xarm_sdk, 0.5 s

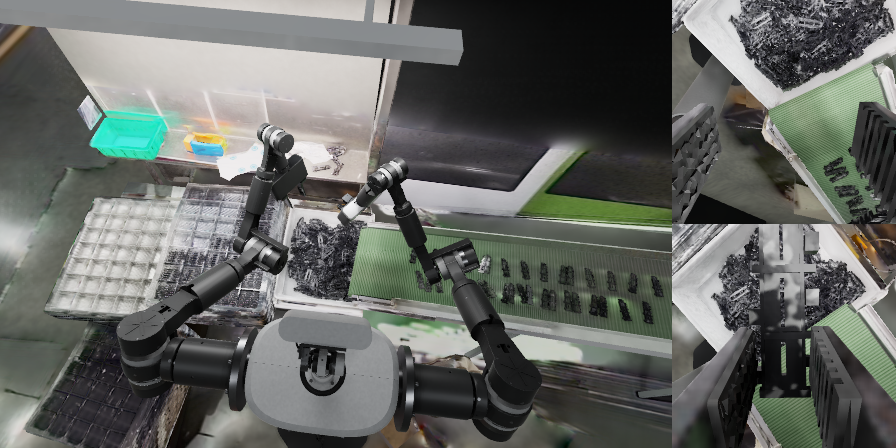R 541 -26 524, 20 22 -96, 77 -64 1, 22. L 576 168 535, -13 -25 -96, 82 -57 4, 57. Camera -97 -20 1582, 49 3 -87, 11 -99 2
right.set_servo_cartesian([541.0, -26.1, 523.8, 179.2, -16.9, 50.6])
right.set_gripper_position(230)
left.set_servo_cartesian([576.1, 168.1, 534.6, 177.7, 16.0, 54.8])
left.set_gripper_position(609)

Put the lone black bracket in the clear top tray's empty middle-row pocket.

right.set_servo_cartesian([555.9, 37.2, 589.1, 180.0, -19.4, 69.7])
right.set_gripper_position(0)
left.set_servo_cartesian([574.8, 98.6, 593.8, 179.8, 19.4, 70.7])
left.set_gripper_position(588)
